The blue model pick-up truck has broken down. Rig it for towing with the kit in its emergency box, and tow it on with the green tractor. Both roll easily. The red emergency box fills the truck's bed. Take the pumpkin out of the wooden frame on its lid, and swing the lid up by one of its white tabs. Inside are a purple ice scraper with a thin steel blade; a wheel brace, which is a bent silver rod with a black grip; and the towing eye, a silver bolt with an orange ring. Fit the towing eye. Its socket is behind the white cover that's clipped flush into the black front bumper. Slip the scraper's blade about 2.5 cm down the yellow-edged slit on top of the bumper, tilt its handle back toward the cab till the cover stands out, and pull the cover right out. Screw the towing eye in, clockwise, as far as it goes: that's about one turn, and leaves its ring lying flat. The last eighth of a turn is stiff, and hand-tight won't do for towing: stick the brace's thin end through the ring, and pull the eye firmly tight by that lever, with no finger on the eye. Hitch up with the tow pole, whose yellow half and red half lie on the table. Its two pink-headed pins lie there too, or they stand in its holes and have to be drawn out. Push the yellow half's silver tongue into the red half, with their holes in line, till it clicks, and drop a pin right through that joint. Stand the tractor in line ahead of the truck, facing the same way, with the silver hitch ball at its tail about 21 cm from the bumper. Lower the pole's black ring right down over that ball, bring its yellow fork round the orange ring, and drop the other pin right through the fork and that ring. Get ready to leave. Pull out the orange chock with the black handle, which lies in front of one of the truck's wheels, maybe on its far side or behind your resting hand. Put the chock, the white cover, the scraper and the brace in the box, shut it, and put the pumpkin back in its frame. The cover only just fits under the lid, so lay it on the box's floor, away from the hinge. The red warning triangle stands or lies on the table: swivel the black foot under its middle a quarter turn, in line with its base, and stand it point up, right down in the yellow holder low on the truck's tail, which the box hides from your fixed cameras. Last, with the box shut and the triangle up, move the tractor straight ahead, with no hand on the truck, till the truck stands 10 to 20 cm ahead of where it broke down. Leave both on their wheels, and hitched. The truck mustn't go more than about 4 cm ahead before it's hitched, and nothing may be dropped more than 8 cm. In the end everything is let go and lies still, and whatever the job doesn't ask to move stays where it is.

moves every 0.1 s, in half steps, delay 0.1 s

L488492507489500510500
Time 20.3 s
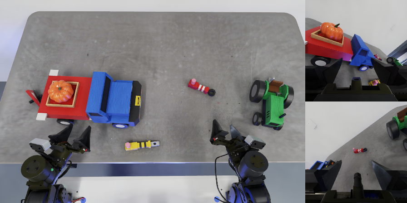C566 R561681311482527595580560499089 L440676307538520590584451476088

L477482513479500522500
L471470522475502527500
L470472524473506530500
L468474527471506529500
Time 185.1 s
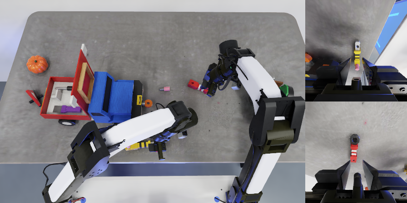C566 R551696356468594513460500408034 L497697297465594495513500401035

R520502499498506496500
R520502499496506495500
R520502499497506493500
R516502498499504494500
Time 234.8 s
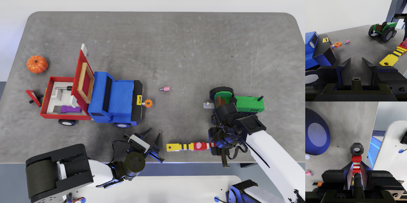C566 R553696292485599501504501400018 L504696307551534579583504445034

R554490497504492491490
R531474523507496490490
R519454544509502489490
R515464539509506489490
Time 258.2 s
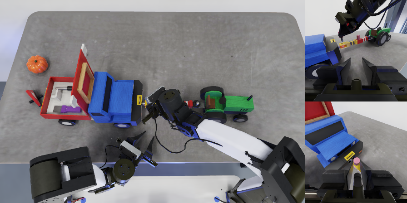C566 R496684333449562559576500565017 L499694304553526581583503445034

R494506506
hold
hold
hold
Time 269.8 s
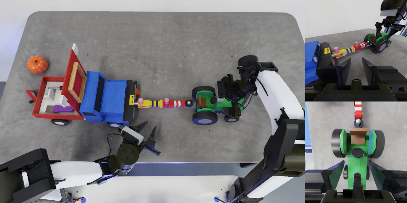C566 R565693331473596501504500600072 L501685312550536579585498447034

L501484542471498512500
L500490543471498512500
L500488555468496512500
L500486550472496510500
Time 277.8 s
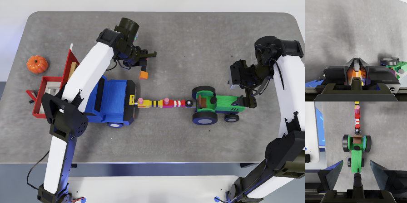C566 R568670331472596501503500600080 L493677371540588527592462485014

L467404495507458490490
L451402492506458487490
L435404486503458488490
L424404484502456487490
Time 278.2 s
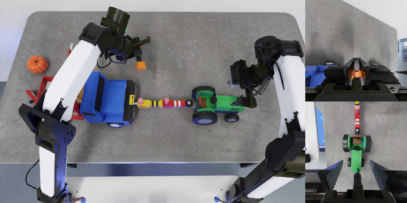C566 R568670331472596501503500600080 L487657369539583541589455507014

L425406479500458488490
L417412474499460487490
L407418470498462489490
L398428466497464491490
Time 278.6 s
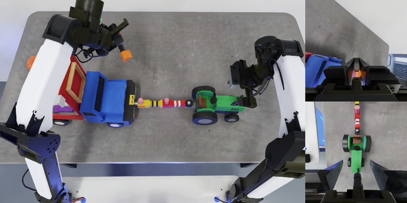C566 R568670331472596501503500600080 L472638364535579551579446528014

L397436461494466491490
L409454464493472493490
L423472468492480495490
L430482471492484497490
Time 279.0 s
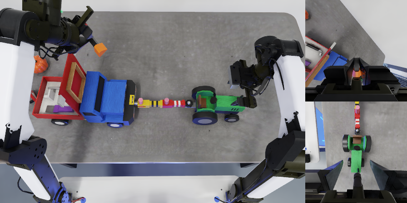C566 R568670331472596501503500600080 L453626358529578555569443545014

L450488477494488498490
L448490478494488498490
L437494476494486498490
L425496472493484500490
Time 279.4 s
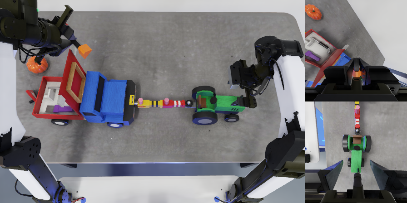C566 R568670331472596501503500600080 L442624354526580554562444554014

L449496479496490499490
L450506482493490500490
L439514479490488501490
L425520475489484502490
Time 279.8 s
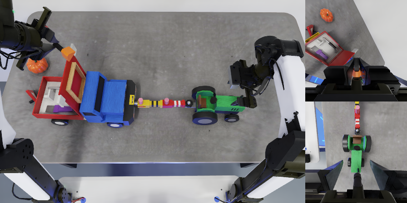C566 R568670331472596501503500600080 L430624350522582552556445562014

L449514479492490502490
L456522483490488501490
L452538483486484500490
L440548482484480502490
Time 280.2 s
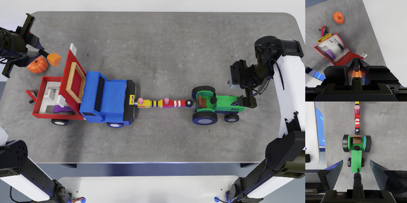C566 R568670331472596501503500600080 L419629346518586548550450571014

L451556487483480503490
L463562490481480504490
L471564490480482501490
L479566491479484503490
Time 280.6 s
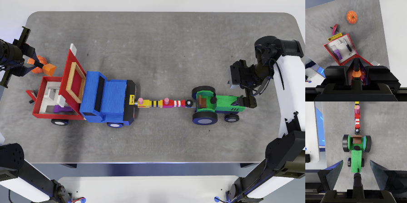C566 R568670331472596501503500600080 L412641343513592538540460583014

L490572493479486503490
L497576493478486505490
L498550496485490505490
L501548496485494505490
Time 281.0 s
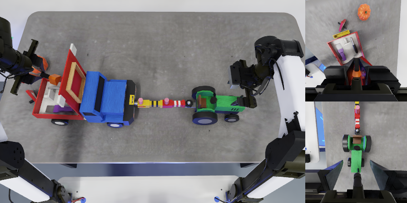C566 R568670331472596501503500600080 L411654342511596525533473590014

L505560492481494504490
L507572490478494505490
L503552492485496505490
L502540494487496506490
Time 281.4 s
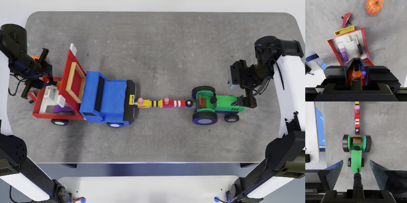C566 R568670331472596501503500600080 L413665340510599514531484594014

L502538494487498506490
L500540493485498505490
L498532492488498504490
L498526492491498503490
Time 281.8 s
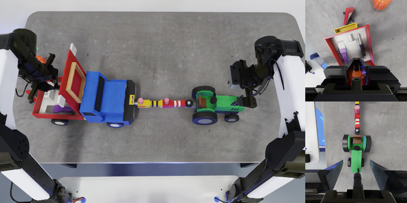C566 R568670331472596501503500600080 L414672340509599507530491595014

L497520493492498504490
L496518495492498504490
L497518493492500504490
L497518493492500504490
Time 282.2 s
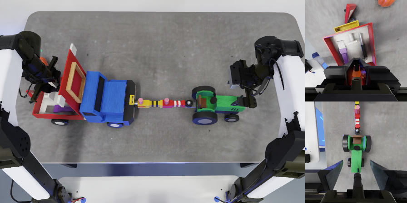C566 R568670331472596501503500600080 L414676340509600503529495596014

L497518493492500504490
L496514492495498504490
L496508492
L494502494
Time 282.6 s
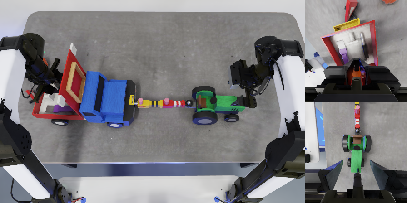C566 R568670331472596501503500600080 L415678339509600500529497596014

L493500496
L494500494
L494500494
L496500495
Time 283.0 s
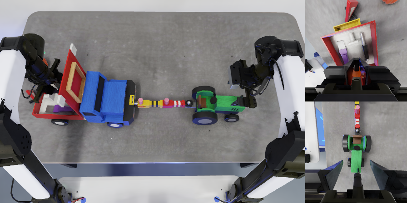C566 R568670331472596501503500600080 L415679339508600500528498596014

hold
hold
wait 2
L501520498500502500490
L500534500
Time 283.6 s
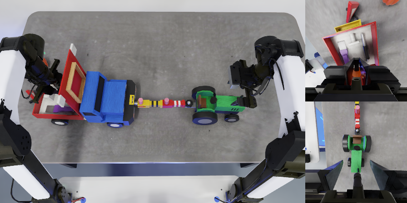C566 R568670331472596501503500600080 L414679338507600499528499596014

L499530504
L498524506
L499524504
L499522504
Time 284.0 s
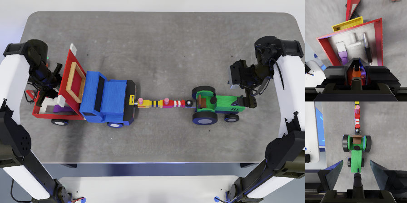C566 R568670331472596501503500600080 L414685338507600499528499596014

L499518504
L499514504
L499514504
L499516504
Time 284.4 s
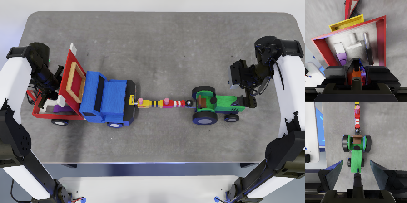C566 R568670331472596501503500600080 L414688338507600499528499596014

L498518503
L499514504
L501508503
L499504502
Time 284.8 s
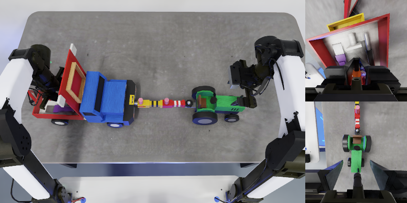C566 R568670331472596501503500600080 L414690338507600500528498596014

L499504502499502502514
L499502502500502500511
L501502503500502500508
hold
